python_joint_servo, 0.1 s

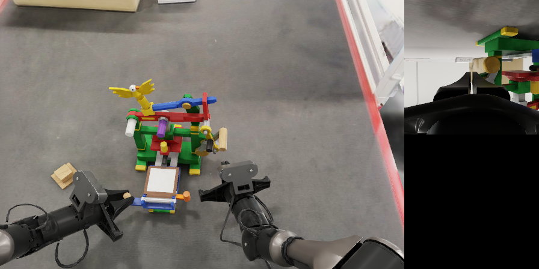R joints 39 111 -41 31 -45 -14, 403 -78 87, 88 26 -40, -28 96 0, 2. L joints 0 98 -29 69 -46 -31, 326 155 79, 56 -67 -50, 76 65 -1, 16. Camera 22 -23 795, 56 0 -83, 1 -100 0
right.servo_j([0.688, 1.933, -0.720, 0.548, -0.791, -0.238])
right.gripper.move(0.002)
left.servo_j([0.005, 1.709, -0.498, 1.203, -0.804, -0.544])
left.gripper.move(0.016)

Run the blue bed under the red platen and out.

left.servo_j([-0.004, 1.778, -0.622, 1.232, -0.780, -0.591])
left.gripper.move(0.000)
